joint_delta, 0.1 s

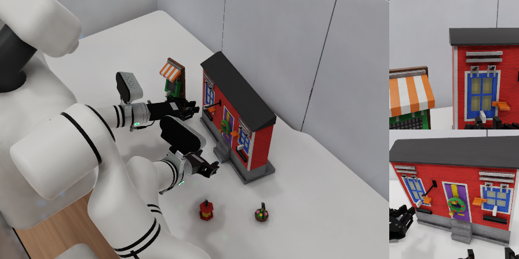R joints 12 97 -157 -119 -29 61 83, 332 -97 145, 74 26 -62, 23 -96 -13, 45. L joints -25 -114 -11 -61 -108 -63 225, 435 91 112, 95 -23 -23, -24 -97 0, 20. Camera -104 -627 989, 41 54 -73, 80 -60 0

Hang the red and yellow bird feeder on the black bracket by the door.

R501477505446569570471501 L531605522360489512537501
